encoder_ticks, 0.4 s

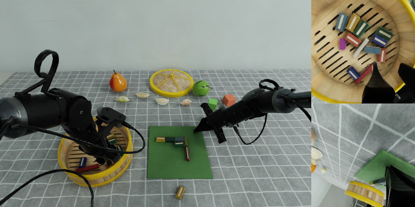R joints 6 117 -66 53 46 33, 382 -130 19, 10 60 -79, -89 -30 -34, 0. L joints -26 86 -52 -1 53 7, 252 171 71, 7 -5 -100, -56 -83 0, 42. Camera 4 27 507, 73 -1 -68, -1 -100 0
2112,3377,1297,2647,2573,2425,0,1749,3028,1455,2032,2646,2133,42

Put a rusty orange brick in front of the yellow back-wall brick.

2112,3377,1297,2647,2573,2425,0,1748,3058,1471,2035,2608,2135,30
